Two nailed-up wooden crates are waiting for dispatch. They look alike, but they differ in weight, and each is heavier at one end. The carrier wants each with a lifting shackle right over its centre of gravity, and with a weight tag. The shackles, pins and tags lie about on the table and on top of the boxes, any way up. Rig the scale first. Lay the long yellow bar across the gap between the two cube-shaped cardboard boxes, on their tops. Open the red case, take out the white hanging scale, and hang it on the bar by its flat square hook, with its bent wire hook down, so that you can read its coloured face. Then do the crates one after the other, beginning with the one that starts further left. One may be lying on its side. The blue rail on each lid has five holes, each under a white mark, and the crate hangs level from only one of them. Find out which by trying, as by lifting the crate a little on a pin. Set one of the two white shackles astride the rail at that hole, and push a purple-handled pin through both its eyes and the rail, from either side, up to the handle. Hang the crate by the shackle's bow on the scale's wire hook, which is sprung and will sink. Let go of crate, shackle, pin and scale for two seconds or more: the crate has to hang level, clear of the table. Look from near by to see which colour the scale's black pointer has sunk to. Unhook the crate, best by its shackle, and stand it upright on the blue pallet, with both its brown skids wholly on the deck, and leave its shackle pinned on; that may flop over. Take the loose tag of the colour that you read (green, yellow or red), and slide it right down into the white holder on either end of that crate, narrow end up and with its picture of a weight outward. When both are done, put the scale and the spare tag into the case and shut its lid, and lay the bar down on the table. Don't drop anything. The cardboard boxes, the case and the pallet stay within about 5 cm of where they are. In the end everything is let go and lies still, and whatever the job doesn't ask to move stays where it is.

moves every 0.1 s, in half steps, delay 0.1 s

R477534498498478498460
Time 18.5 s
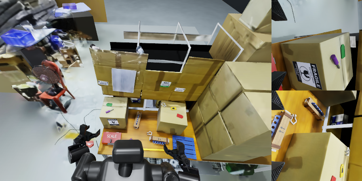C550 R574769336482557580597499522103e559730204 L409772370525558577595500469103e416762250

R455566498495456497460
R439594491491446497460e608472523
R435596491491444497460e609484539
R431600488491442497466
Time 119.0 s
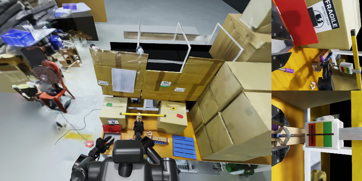C550 R511802398506541591600500493044e563764274 L448788349547553571583500445027e400737222

R500498502500500500460
R498500500500500500460
R500498502500500502460
R500484502
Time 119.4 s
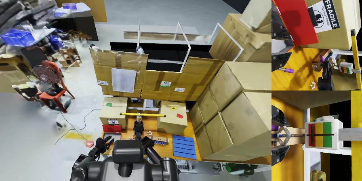C550 R511802398506541591600499494044e563764274 L448788349547553571583500445027e400737222

R500474502496500501490
R500464502
R501458506498500500490
R501462506498500500490e511494518
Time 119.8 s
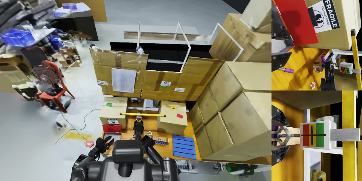C550 R511799397506544589600499494044e564763275 L448788349547553571583500445027e400737222

R501462506498502502490
R499466504496500501490
R498470500496500503490
R500468500498502502490
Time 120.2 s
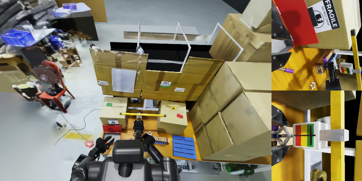C550 R511795396506549587600499494044e565763277 L448788349547553571583500445027e400737222

R499472496496502503490
R498480500
R499482506e506496509
R499488508e506496509
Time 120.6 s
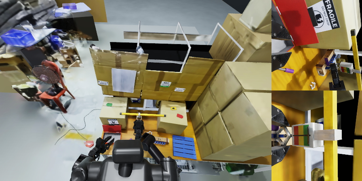C550 R511792395506551586600500493044e565763277 L448788349547553571583500445027e400737222

R499488508
R501490508
R501492506
R501492506
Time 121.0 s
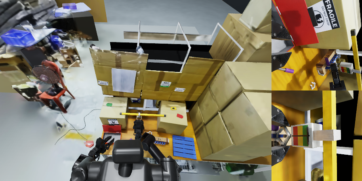C550 R511792395506551586600500493044e566762278 L448788349547553571583500445027e400737222

R501492506
R499492506
R499492506
R499492506
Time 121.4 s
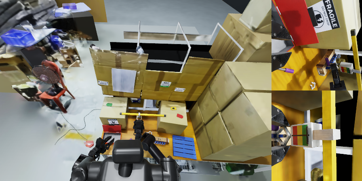C550 R511792395506551586600500493044e566762278 L448788349547553571583500445027e400737222

R499492504
R499494504
R499494504
R499494504
R499494504
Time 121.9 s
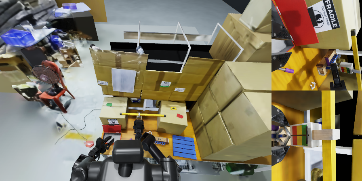C550 R511792395506551586600500493044e566762278 L448788349547553571583500445027e400737222

R499494504
R499494504
R498496502
hold
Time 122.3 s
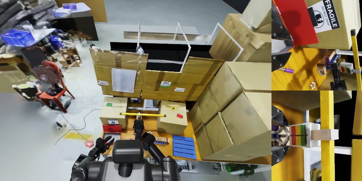C550 R511791396506551586600500493044e566762278 L448788349547553571583500445027e400737222

hold
hold
hold
hold
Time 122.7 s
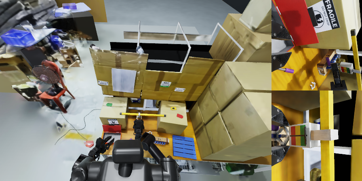C550 R511791396506550586600500493044e566762278 L448788349547553571583500445027e400737222

hold
hold
hold
hold
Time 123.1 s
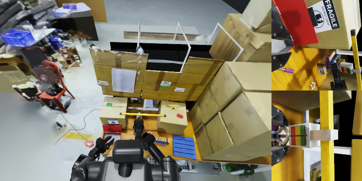C550 R510791396506550586600500493044e566762278 L448788349547553571583500445027e400737222

hold
hold
hold
hold
hold
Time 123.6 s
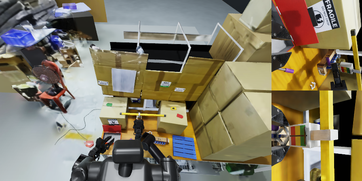C550 R510791396506550586600500493044e566762278 L448788349547553571583500445027e400737222

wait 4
R502500498496496501490
R502502498494492501490
R504500491496496499490
R505502483
R499504474496500499490
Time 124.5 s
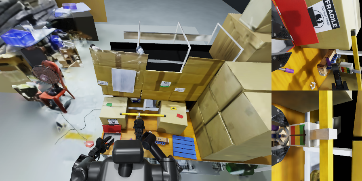C550 R511790395503552585600501496044e567762279 L448788349547553571583500445027e400737222

R501508469
R499506472
R502508475496500499490
R500506478
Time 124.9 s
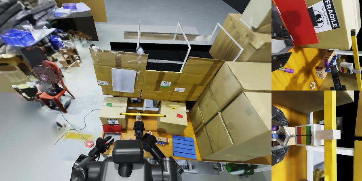C550 R510790390503554584600501496044e568762276 L448788349547553571583500445027e400737222

R501504482
R501506484
R501508484
R501506484498498500490
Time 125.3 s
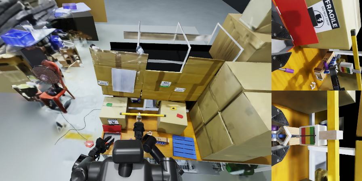C550 R510790388503554584600501496044e568762274 L448788349547553571583500445027e400737222

R501506484
R502506489
R501506494
R501504496
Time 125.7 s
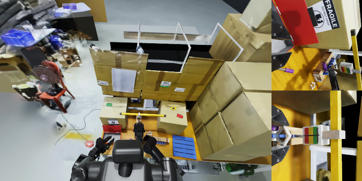C550 R510791386502555584600501497044e569762273 L448788349547553571583500445027e400737222

R501504496
R501504496
R502504498
R502504498
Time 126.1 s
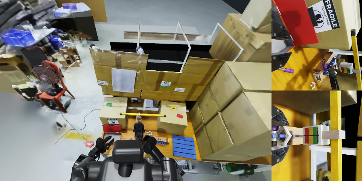C550 R510791386502555584600501497044e569762273 L448788349547553571583500445027e400737222

R500504498
R500504498
R500504498
R500504498
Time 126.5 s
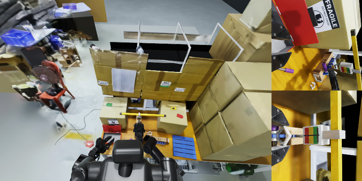C550 R510791386502555584600501497044e570762273 L448788349547553571583500445027e400737222

R500504498
hold
hold
hold
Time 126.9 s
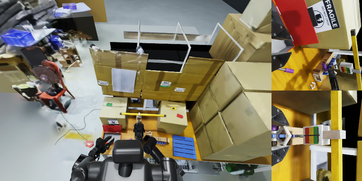C550 R510791386502555583600501497044e570762273 L448788349547553571583500445027e400737222

hold
hold
hold
hold
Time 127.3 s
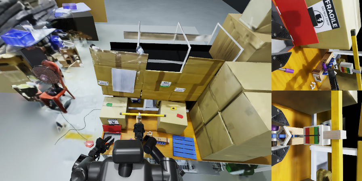C550 R510791386502555583600501497044e569762273 L448788349547553571583500445027e400737222

hold
hold
hold
hold
hold
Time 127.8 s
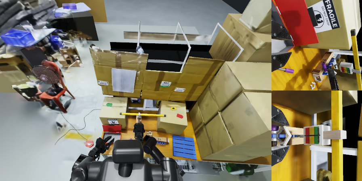C550 R510791385502555583600501497044e569762273 L448788349547553571583500445027e400737222

hold
hold
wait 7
R513498473498506500490
R527498446498510500490
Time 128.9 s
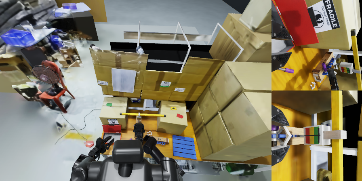C550 R511791385503555583600501496044e570761272 L448788349547553571583500445027e400737222

R532498431500510500490
R522500455
R522498455500506500490
R533492445500510502490
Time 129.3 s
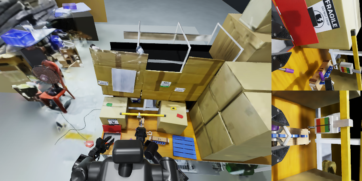C550 R516791374508556583600500490044e573760263 L448788349547553571583500445027e400737222

R539494434500510500490
R527498457500506500490e510488452
R527496460500506500490e508486452
R540492450500510502490
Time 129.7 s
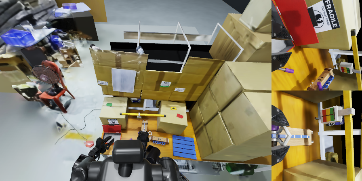C550 R522790364513556582599500485044e577757253 L448788349547553571583500445027e400737222

R548492440500512500490
R531496460498508500490
R532494464498506500490
R547486459500510500490
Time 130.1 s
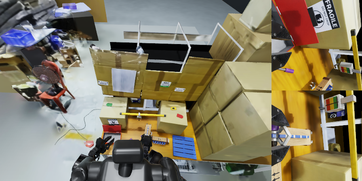C550 R529789355517556581598501479044e581752244 L448788349547553571583500445027e400737222

R557488447500512500490
R536494465500506500490
R539494467500506500490e520464462
R553486466502508500490e525452457
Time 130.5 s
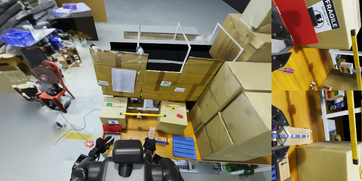C550 R538788347522556580596501473044e587745237 L448788349547553571583500445027e400737222

R563486456500510500490
R541492470
R542492474500504498490
R554488472500504500490
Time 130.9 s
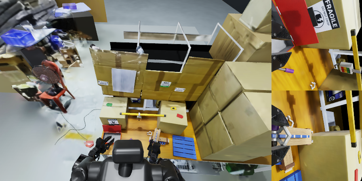C550 R548786341526556578595501468044e593735231 L448788349547553571583500445027e400737222

R567486467500506500490
R545492478
R545492480
R557490479500502500490
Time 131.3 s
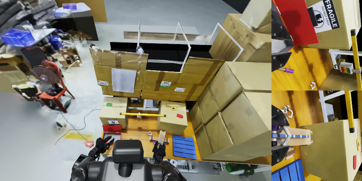C550 R557784336529556578594501465044e599725229 L448788349547553571583500445027e400737222

R571488477
R545494482
R548496485
R563496487
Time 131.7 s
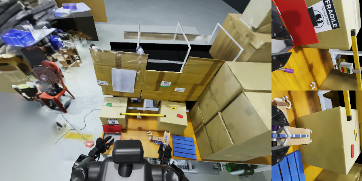C550 R568782333530556577593501464044e605711229 L448788349547553571583500445027e400737222

R576494484
R552498484
R555498488
R564498493500496500490
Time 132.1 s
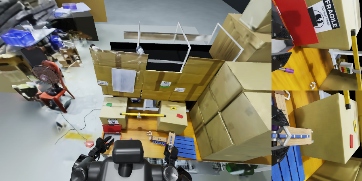C550 R580781330529556577593501464044e606698226 L448788349547553571583500445027e400737222

R582498491
R559498491
R556500496500498498490
R563502499502492500490
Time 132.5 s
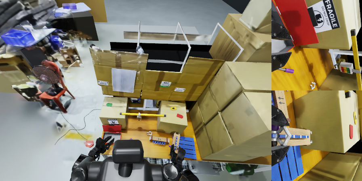C550 R591782329527557578594502466044e604690222 L448788349547553571583500445027e400737222

R585504497501494496490e482478481
R560502495
R555504500502496498490
R561512501502490500490
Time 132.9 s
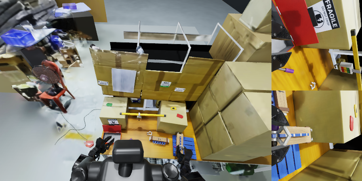C550 R603783328523557579596502471044e602687219 L448788349547553571583500445027e400737222

R581516498500492498490
R557508500
R549510503502492498490
R556520504502488500490
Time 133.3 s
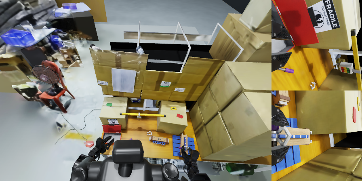C550 R614787328519557580597502476044e603686220 L448788349547553571583500445027e400737222

R571526501502490498490
R552514505502494498490e505522503
R537514503e502522502
R535516504502498500490
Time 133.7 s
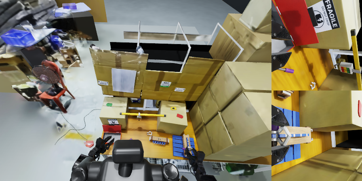C550 R624791328514557581598502482044e604689222 L448788349547553571583500445027e400737222

R533518502
R527512503502498498490
R519508505
R517506505502498500490
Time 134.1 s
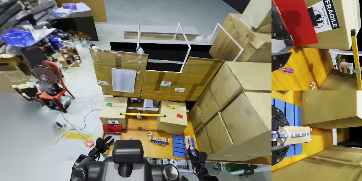C550 R630795327513557581599501483044e605693224 L448788349547553571583500445027e400737222

R513504504
R513502504
R511502504502498500490
R511500506
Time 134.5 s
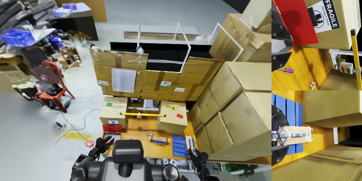C550 R632797327512557581599501484044e606694225 L448788349547553571583500445027e400737222

R513502504
R509500504
R505498505
R501496506
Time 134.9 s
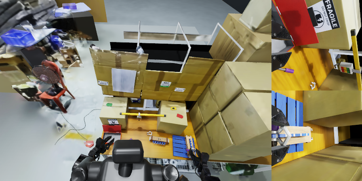C550 R633798327512557581599501485044e607695226 L448788349547553571583500445027e400737222

R501494506
R501494504
R503494504
R501496504
R503496504
R503494504
R503494506
R501494506
R501494504
R501494504
R501494506
R503496504
R503496504
R501496504
R501494506
R501494506
R501494506
R501496504
R501496504
R501496504
R501496504
R501496504
R501496504
R502508510488502502490
R501522514476504504490
R497520517472500505490
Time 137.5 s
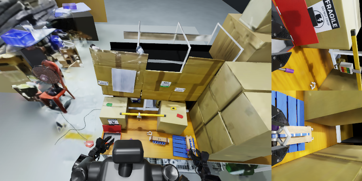C550 R634800328512562578599502483044e608694227 L448788349547553571583500445027e400737222

R496518513470500505490
R502514512468500504490
R500510512468498504490
R502506512468498504490
